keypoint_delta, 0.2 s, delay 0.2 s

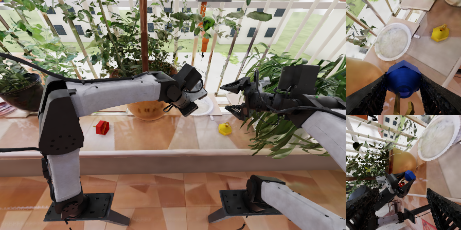R 203 291 375, -65 38 65, 40 91 -13, 93. L 74 386 434, 36 76 55, 54 31 -78, 56. Camera 568, 1 72 70, 100 -1 0

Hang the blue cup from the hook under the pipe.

R461529527482422443390429429 L468474462509398600533434518
